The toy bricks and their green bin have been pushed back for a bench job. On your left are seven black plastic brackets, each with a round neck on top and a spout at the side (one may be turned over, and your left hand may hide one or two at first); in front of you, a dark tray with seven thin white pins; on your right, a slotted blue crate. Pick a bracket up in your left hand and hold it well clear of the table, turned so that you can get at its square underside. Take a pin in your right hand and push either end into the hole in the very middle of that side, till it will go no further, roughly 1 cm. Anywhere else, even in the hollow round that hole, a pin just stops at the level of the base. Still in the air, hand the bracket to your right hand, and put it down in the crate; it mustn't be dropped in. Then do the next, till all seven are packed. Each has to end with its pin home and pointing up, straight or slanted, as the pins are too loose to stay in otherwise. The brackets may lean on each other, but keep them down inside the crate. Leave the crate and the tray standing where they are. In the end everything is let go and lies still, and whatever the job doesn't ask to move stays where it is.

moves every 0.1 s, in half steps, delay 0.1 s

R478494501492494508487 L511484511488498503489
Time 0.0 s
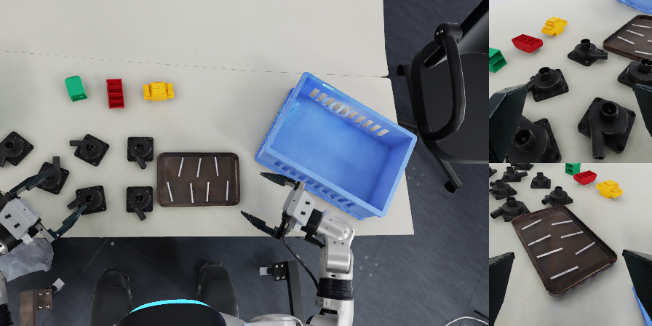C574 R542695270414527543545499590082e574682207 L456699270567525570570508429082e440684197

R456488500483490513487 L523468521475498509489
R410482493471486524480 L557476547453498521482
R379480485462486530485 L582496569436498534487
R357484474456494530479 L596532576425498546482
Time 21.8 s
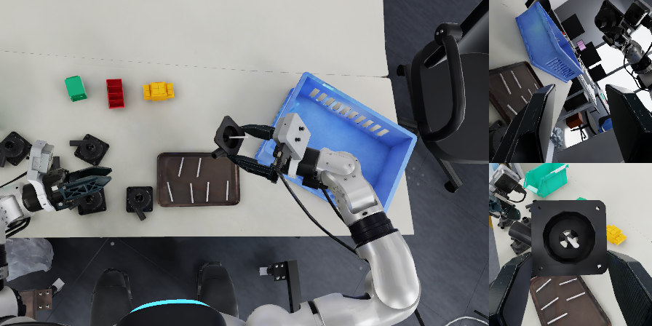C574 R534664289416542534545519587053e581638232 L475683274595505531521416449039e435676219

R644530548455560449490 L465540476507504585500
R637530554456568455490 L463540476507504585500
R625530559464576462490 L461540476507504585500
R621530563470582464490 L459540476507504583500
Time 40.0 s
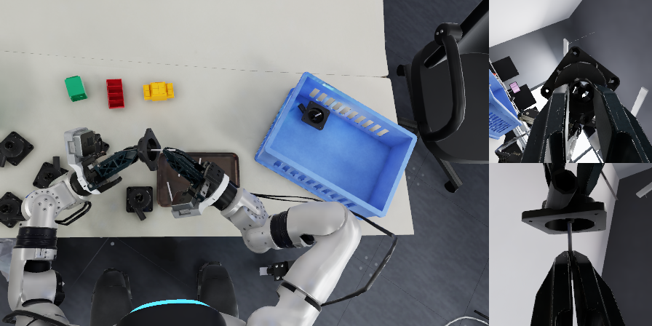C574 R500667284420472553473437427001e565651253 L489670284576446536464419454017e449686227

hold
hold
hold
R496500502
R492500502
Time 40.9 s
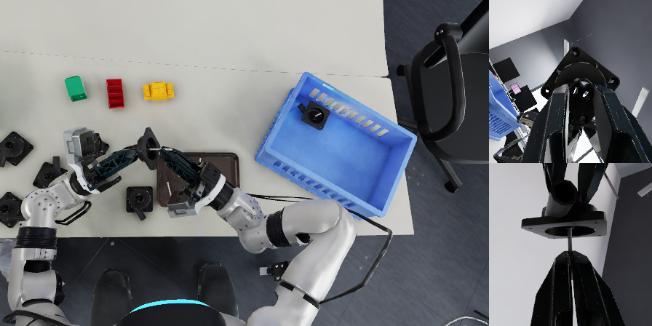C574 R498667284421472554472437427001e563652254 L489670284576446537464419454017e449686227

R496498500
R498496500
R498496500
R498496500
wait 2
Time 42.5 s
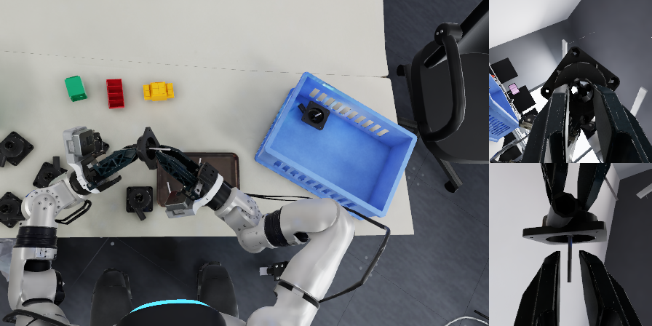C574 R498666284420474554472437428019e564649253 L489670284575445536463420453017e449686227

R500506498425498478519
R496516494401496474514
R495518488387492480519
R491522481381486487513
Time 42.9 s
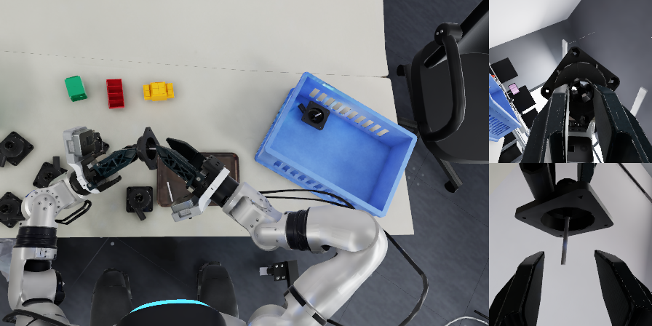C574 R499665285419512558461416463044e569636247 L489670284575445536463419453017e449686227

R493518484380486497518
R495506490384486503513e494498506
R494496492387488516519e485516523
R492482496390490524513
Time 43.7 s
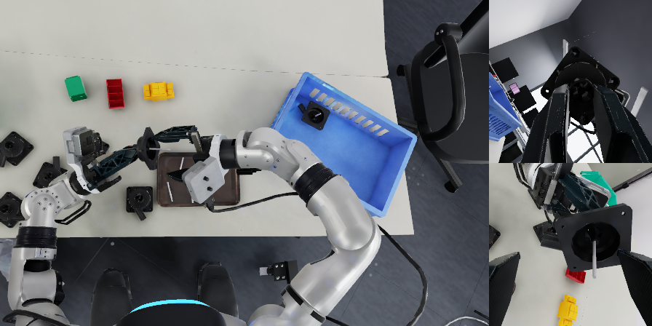C574 R498672281409542496469440574073e565640251 L489670284575445536464419454017e449686227

R499472514407518557500
R499470516409524559500e510564497
R499476514410530561500e521562487
R497476512414534561500
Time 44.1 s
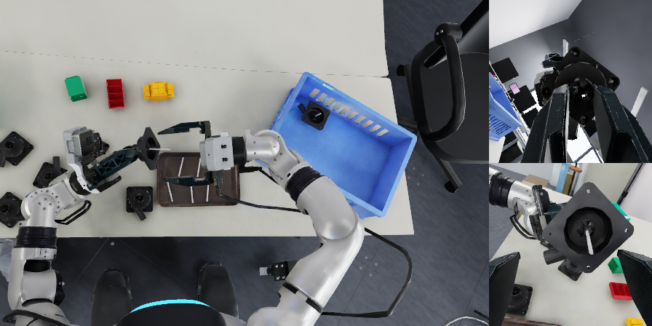C574 R498672282401513492490480597073e565649252 L489670284575445536464419454017e449686227

R497474510427536558500
R501480512433538550500
R501484510448534539500
R503486510460530532500e515536475
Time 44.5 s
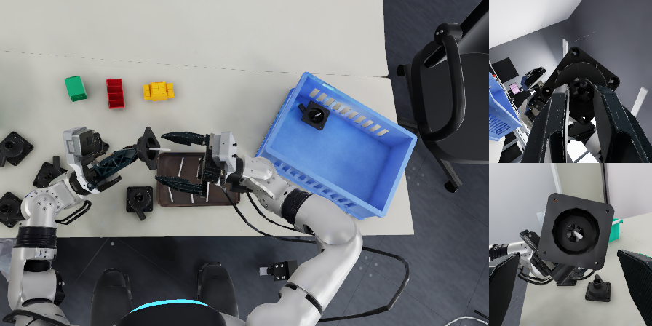C574 R497671281403482517511529595073e569658248 L489670284575445536464419454017e449686227

R495492510479520519500e507536482
R486492507493510510500
R480490505
R486498503
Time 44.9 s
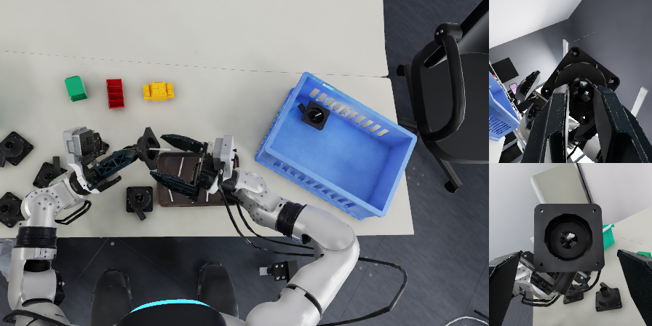C574 R495671282406477527516540590073e569663247 L489670284575445536464419454017e449686227

R494498506
R500496506
R502494506
R502494504
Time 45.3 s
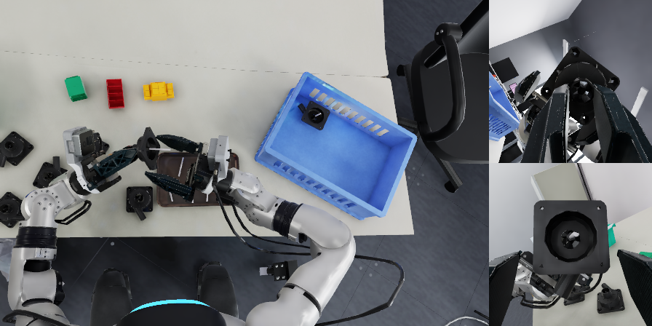C574 R494672282406477527517539590073e569664247 L489670284575445536464419454017e449686227

R502494504
R502494504
R502494504
R502496504
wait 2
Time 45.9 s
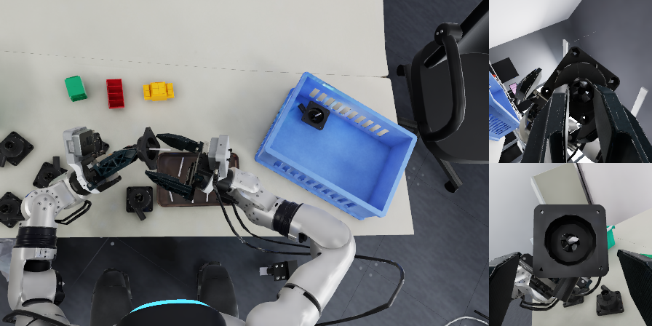C574 R494671283407477527517539591073e569664247 L489670284575445536464419454017e449686227

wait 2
R500500500500500500460
R500500500500500500460
R500500500500500500460
R500500500500500500460
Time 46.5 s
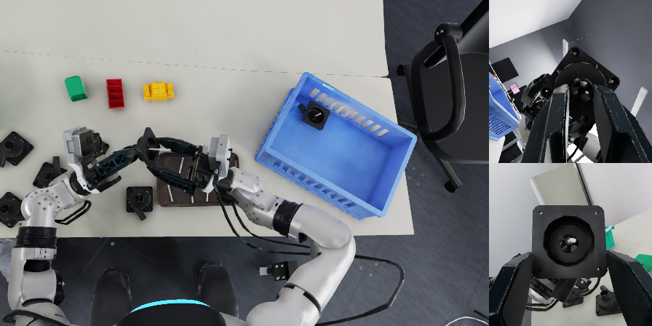C574 R494671283407477528517539591053e569664247 L489670284575445536464419454017e449686227

R500500500500500500460
R500500500500500500460
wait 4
L500500500500500500524
Re502512492 L500500500500500500524
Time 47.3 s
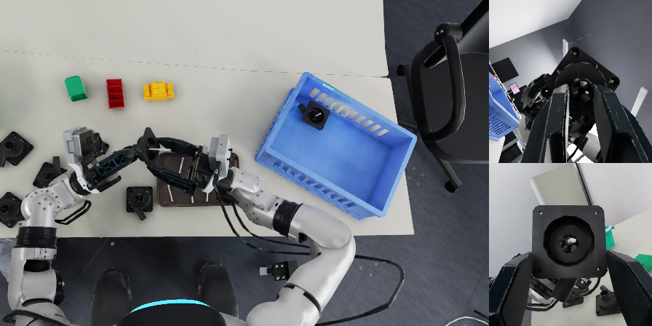C574 R494671283407477528517539591053e569664247 L489670284575445536464419454019e449686227

R514494499e513508485 L484512493500500500518
R528488500 L469522484
R558488499505508488490 L467530480509504515500
R580496503503518482490 L475530479517508527500
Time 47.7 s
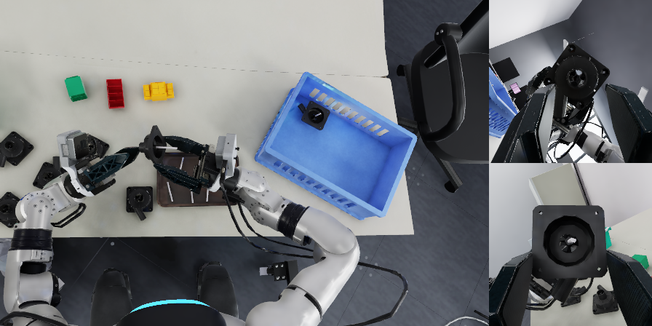C574 R498670283407477529519539590053e572663244 L486672283576446536464419453039e447685226

R607514512502530468490 L491532479529512546500
R619526521500534460490 L505530478537516558500
R626536531497538450490 L515532479542518564500
R626546537491536445490e525452447 L521534479544520565500
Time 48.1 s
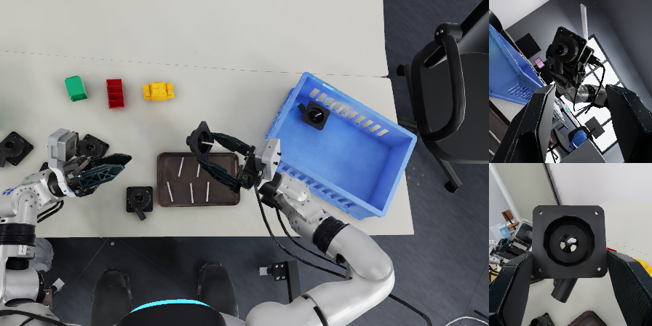C574 R522672288413499550547528583053e581652234 L484678279593469519487422439039e442679228

R628548543485536445490e514462459 L523534479546524565500
R631542551483538445490 L521536481548524565500
R637532558477540449490 L517538481548526565500
R643536556471544450490 L513538481549528563500
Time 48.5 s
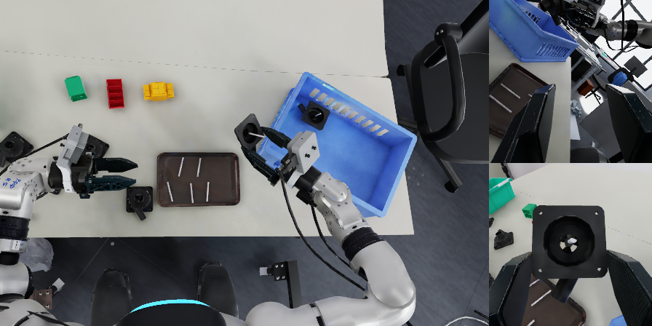C574 R541678295428527564569518571053e583645228 L488684275600500502502438422039e439675231

R652536549464552456490 L509538484549528561500
R658534541462558460490 L505536486551530559500
R661534527458566466490 L499536488551534557500
R659536517458572472490 L495534490551538557500
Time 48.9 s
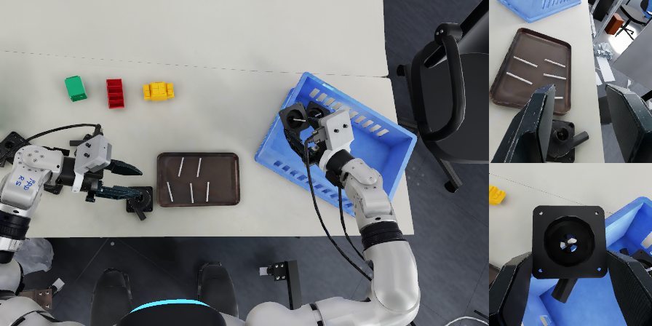C574 R568683305463558573591508540053e582642230 L489691271590542488503469405039e438670233

R648542502459578478490 L490536491547542555500
R639544494463582482490 L486534493545544553500
R607544492472578490490 L480536497541548552500
R580544495482574495490 L474534499539552552500
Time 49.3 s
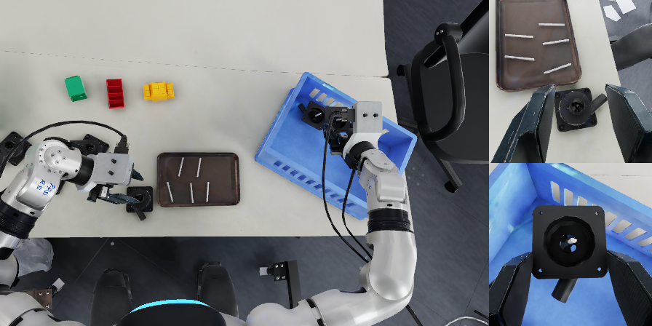C574 R589691306503575566600500496053e581645234 L488697269567572482481493402039e438665237

R554542497492564500490e495542516 L474532503531550546500e512468529
R536542496496554504490e495548512 L480530503522548539500e514472529
R526538505502534504490 L484526503512536531500
R521532517506518500490 L486524503507528524500
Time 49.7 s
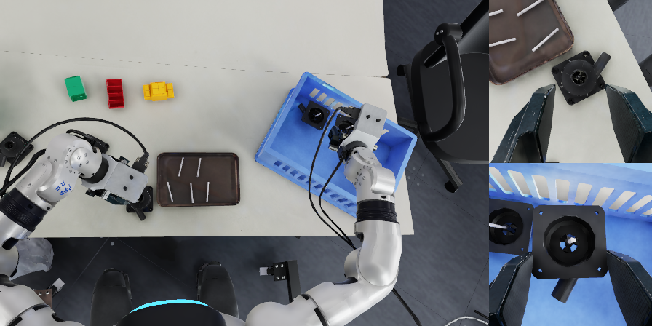C574 R594699306520579558595500467053e579651238 L485701269544587478456500410039e440661240

R523540511502508496490 L492512506505514512500
R528540504500504494490 L496502508504506504500
R526534495498504494490 L497496510e500478506
R523528491498504494490 L499496510e500476506
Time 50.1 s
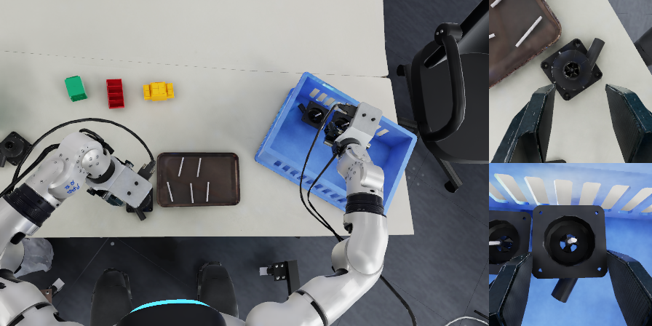C574 R595707309521577559593502463053e576656241 L483704269534591476447498415039e441660242

R519520491498502494490 L502496506
R514516493 L502498502
R512510493e498514498 L502494506
R515506491e500512496 L502494506
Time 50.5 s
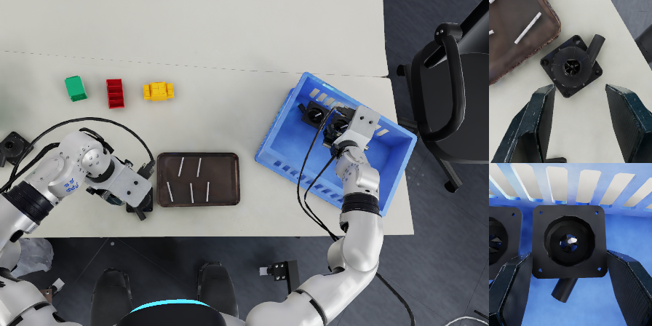C574 R595709309522577560593502463053e576658241 L483704269534591476447497415039e441658243

R512502493 L500494506
R510502493 L500496504
R512502493
R510504493
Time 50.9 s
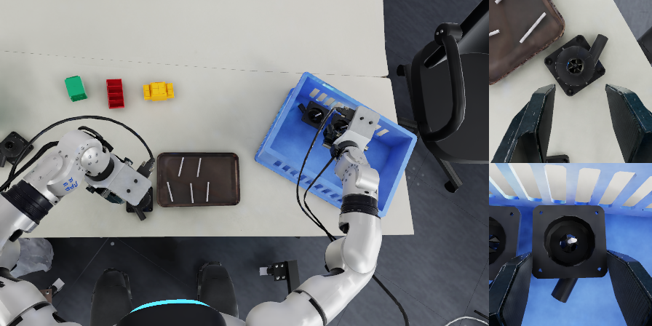C574 R595709309522577560593502463053e576659241 L483704270535591477448498415039e441658243

R510504493
R508502494
R506502494
R506502494
R504502496
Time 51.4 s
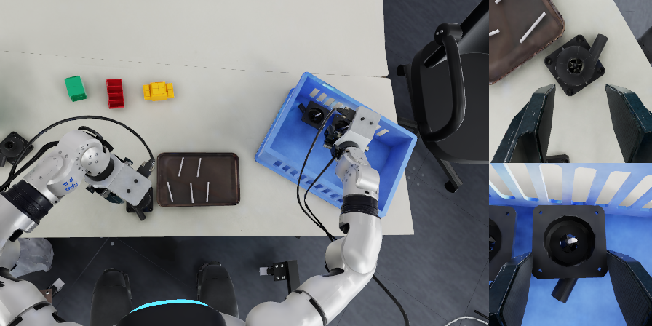C574 R596709308523577560593501463053e576659241 L483704270534591477448498415039e441658243

R504502496
hold
hold
R502502498498502500514
R500502498498502500511
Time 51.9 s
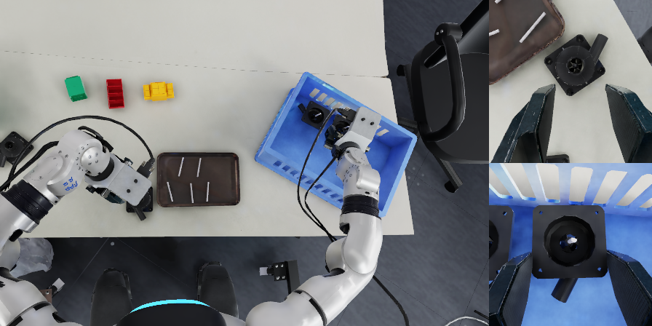C574 R596709308523577559593501463054e576659241 L483704270534591477448498415039e441658243

R500502498498500500508
R492496508
R492496508
R494496508
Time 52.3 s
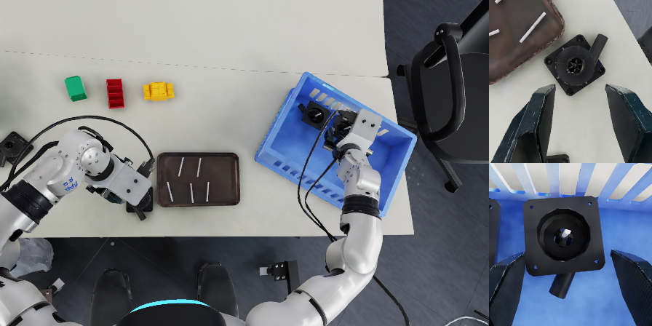C574 R597710307525578557592499462063e576659241 L483704270534591477448498415039e441658243

R496486506
R498480504
R498466500
R498454502
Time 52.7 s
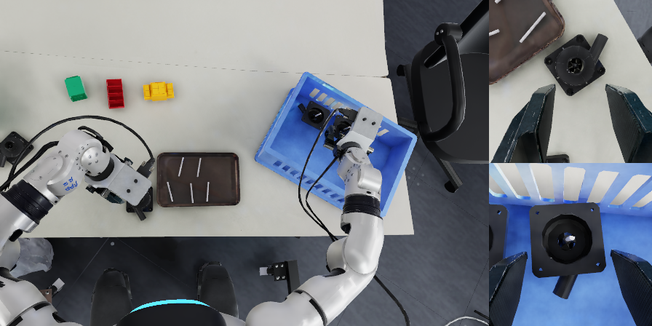C574 R598707308525578558593498462063e577657240 L483704270534591477448498415039e441658243

R488436503506494500500
R480424505508488498500
R435418514521470487500
R392420524529454478500
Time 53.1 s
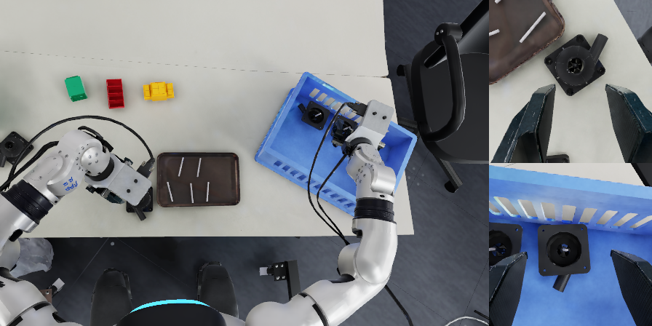C574 R596695308526573563595494468063e579653237 L483704270534591477448498415039e441658243

R354428526535450480488e516508469
R341434519535454486488e507520486
R344440503535462490482
R344442493533466492487
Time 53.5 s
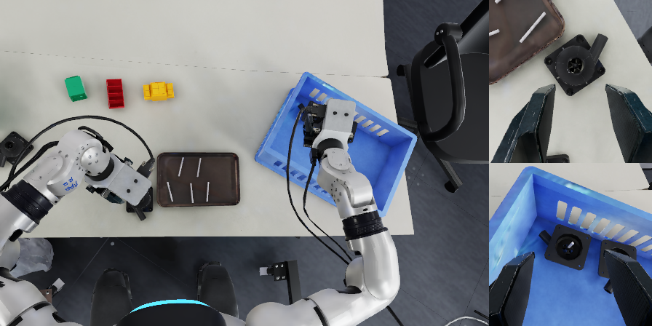C574 R571686310512559580599487494046e581654233 L483704270534591477448498415039e441658243

R347466469524470499482
R352482454518474503487
R363504434510480509481
R370522421499482512487
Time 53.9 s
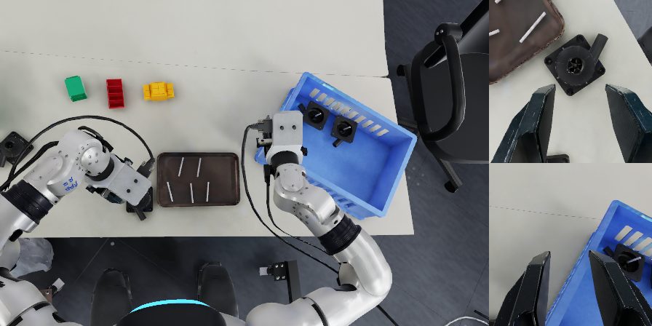C574 R545683303499549587599487509022e580660234 L483704270534591477448498415039e441658243

R393548404485488515494
R410562395477492517500e472572496
R432580388463500516500e471574486
R444584387455504513500
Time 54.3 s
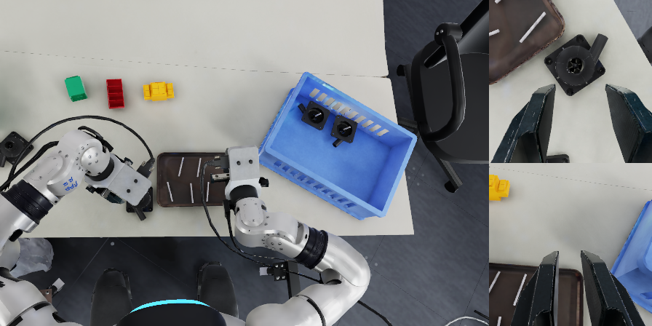C574 R528694286490559580599498514016e576670234 L483704270534591477448498415039e441658243

R464582396454506507500
R473578404452508505500
R482562429460510504500
R485550445466510502500
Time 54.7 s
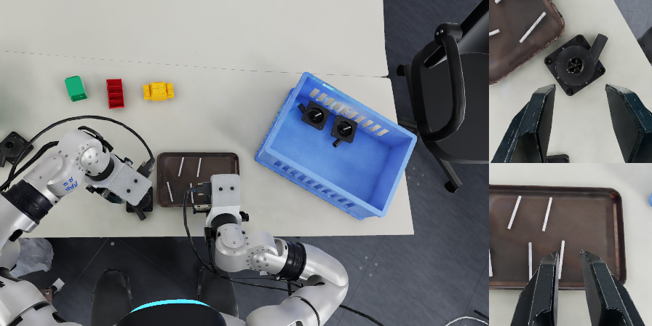C574 R523707270492578562600505507016e572679232 L483704270534591477448498415039e441658243

R492530467478506501500
R495516480488502501500
R495506488494498502500
R494504492
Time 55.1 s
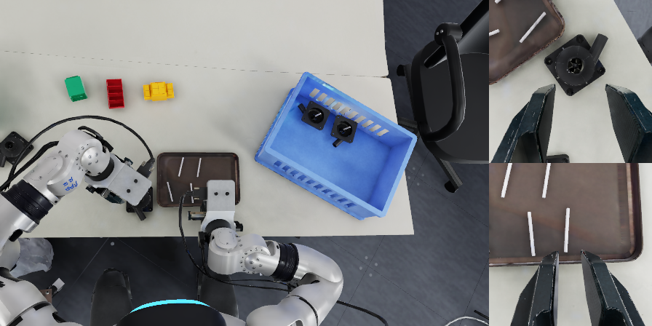C574 R523710267494582556600505503016e570680232 L483704270534591477448498415039e441658243

R494504492
R494502492
R496502492
R496500494
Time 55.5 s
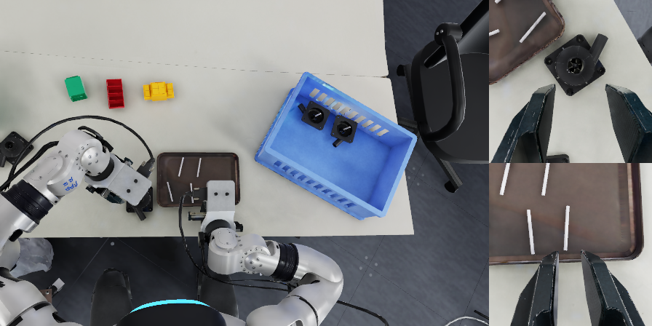C574 R522710267494583555600505504016e570680232 L483704270534591477448498415039e441658243

R496500496
hold
hold
hold
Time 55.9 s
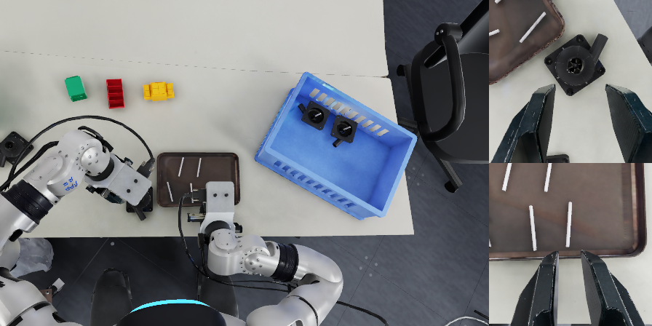C574 R522710266493583555600505505016e570680232 L483704270534591477448498415039e441658243

hold
R499510512 L506514498
R501522522 L514526497
R502528530 L516534495
R502526532 L514536495
R503524524 L512534495
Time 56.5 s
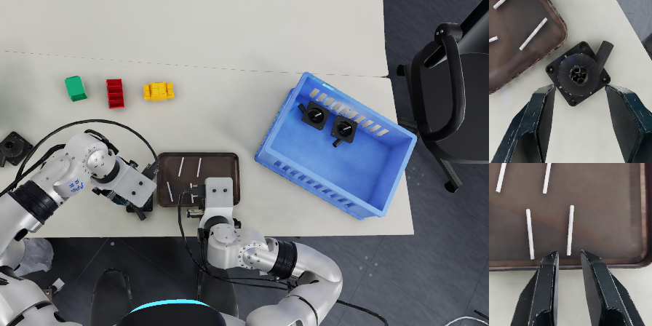C574 R522715269492584553600506505016e570680232 L486708269535591477448499415039e443660243

R503524516 L512532493
R503516510 L508526492
R504512506 L504520494
R504510502 L502512496e502496504
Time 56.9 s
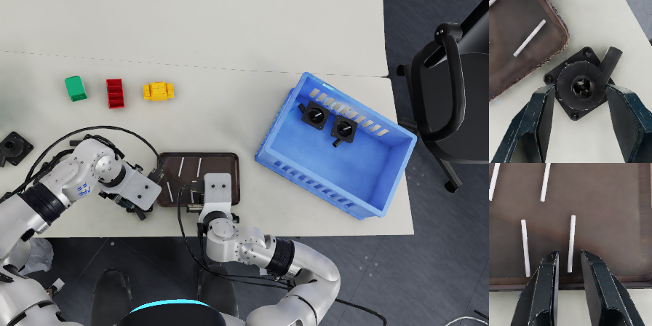C574 R521717271492583555600506505016e569681232 L487712268535591477448499415039e444662244

R504508500 L502508496e502494504
R504508498 L500506496
R506508498 L500504496
R504508498
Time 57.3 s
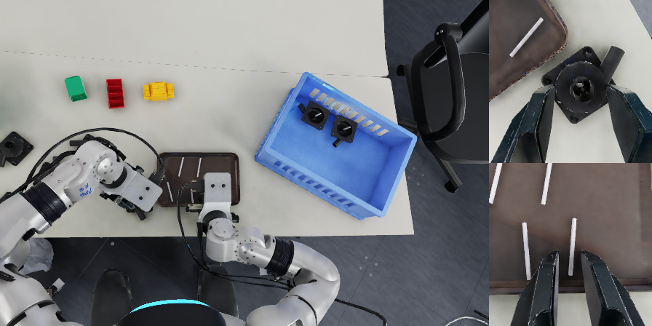C574 R521717272492583555600506505016e569681232 L487713268534591477448498415039e444661244

R504508498
R504508498
R504508498
R506508498
R504508498
R504506498
R504508498
R504508498
R504508498498502498484 L500500500500500500460
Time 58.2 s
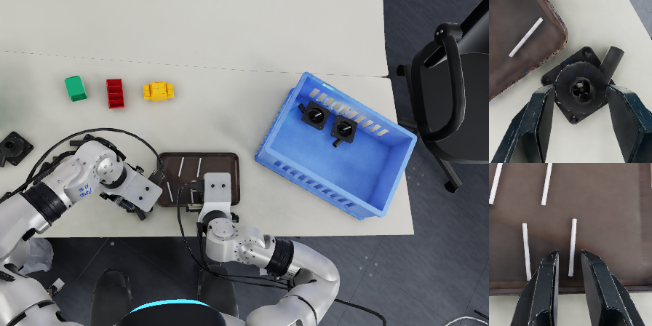C574 R521717272492583555600506505016e569681232 L487713268534591477448498415039e444661244

R504506498498500498484 L500500500500500500461
R500508496 L500500500500500500475
R500506494 L500500500500500500483
R500506494 L500500500500500500483
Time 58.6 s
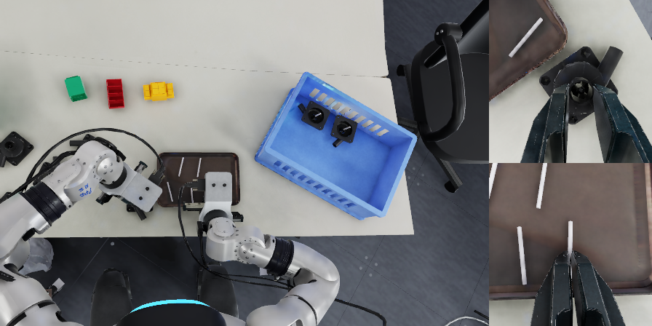C574 R522717272494583556600505504002e569681232 L487713268534591477448498415017e444661244

R500506494 L500500500500500500483
R500506494
R500506494
R500502500
R500496506
R500486506 L500480500
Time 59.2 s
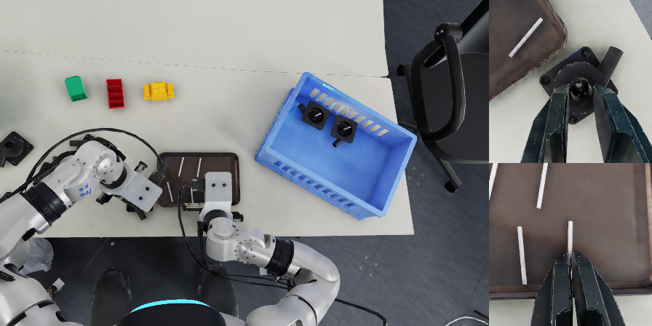C574 R522717272493583555600505505002e569680233 L487713268534591477448498415017e443661244

R502476506 L500460500
R503460518514494495500 L510442503487486487490
R501452526527484489500 L520436505474470470490
R502448532545470477500 L524440507464458460490
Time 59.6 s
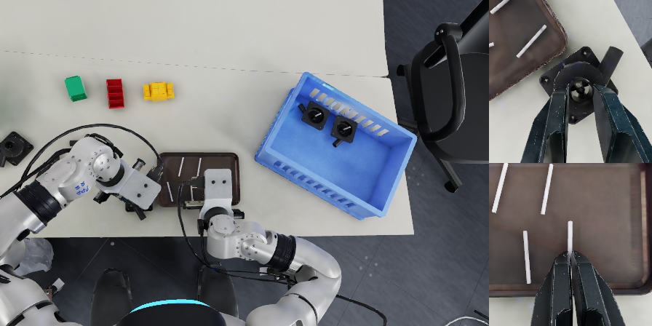C574 R522714273493582557600503508002e569679234 L488707268539589475452496412017e443659244

R504446536558462465500 L523444511462456456490
R502446534564458460500 L525450511462456456490
R500444534566460458500 L523450515463456454490
R498442532567462456500 L521452517461460454490
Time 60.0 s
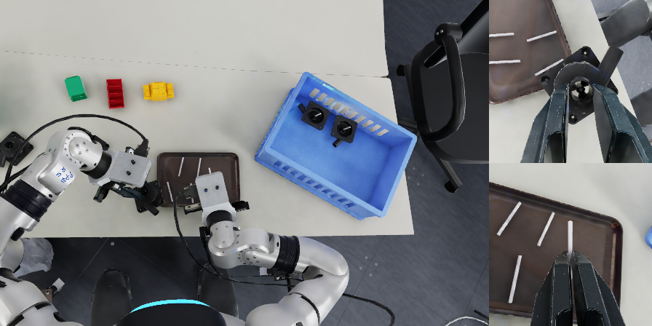C574 R523705279492559580592474529001e572675236 L492698269569566470477481405017e441661242

R496438530567462454500 L517452519459460452490
R497436526567464450500 L515452521459462452490
R495434522567466450500 L513450519459464450490e498512492
R489434517567466450500 L511450521459466450490
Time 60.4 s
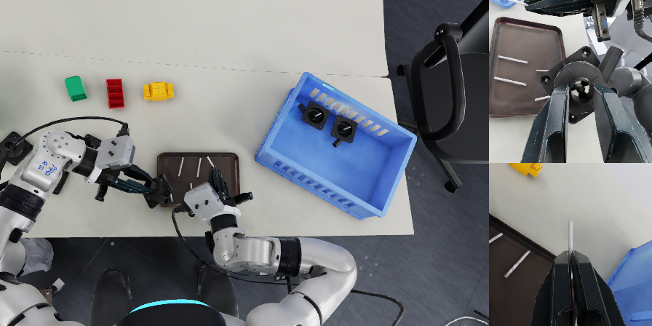C574 R523696284484528595572437530001e573671237 L494691272590536477492461408017e441665240

R487432513565468450500 L505452520457468447490
R481432509565468448500 L499456522457470447490
R480434507565470448500 L497452524459470446490
R478436503565472448500 L493452524459472446490
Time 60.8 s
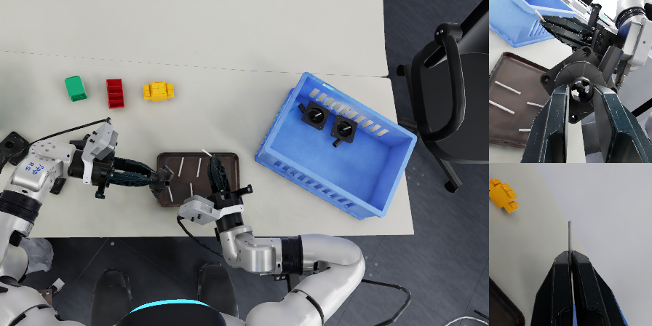C574 R520685286469499595543411513001e574665240 L494684276600502491494440420017e441668238

R478440501565474446500 L491452526459474444490
R476442499565476444500 L489452525459476444490
R474444497565478444500e495470516 L485454525459476444490
R470448494565482444500e491472516 L483454523459476442490
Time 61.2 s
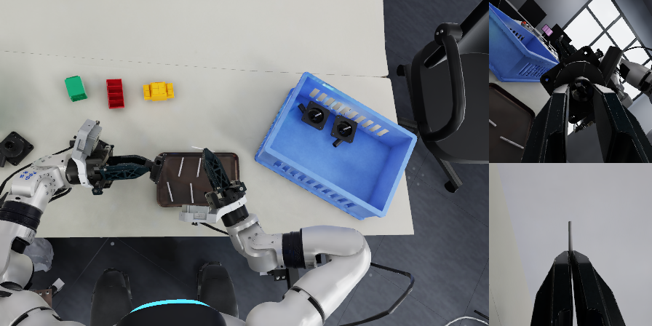C574 R516675287450478584511402481001e573659244 L492678280595471512485424437017e441673234

R468446492569484446500 L483452521459478442490
R461448490571486446500 L485458517469484450490
R461456488569490446500 L487464513476488461490e515536475
R463468490559494453500 L494474508485492473490e519534479
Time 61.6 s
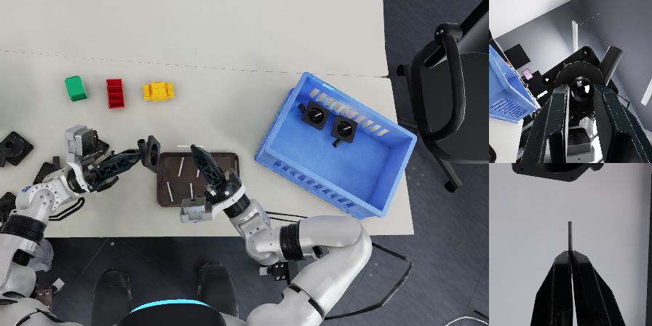C574 R509666286433467567485418444001e569654249 L490673284580450532468419451017e442678230

R469480490550496461500 L494478504493496484490
R470494494531498476500 L498486502
R470502498521500485500 L502494498
R482500501512502495500 L502496496e510512495
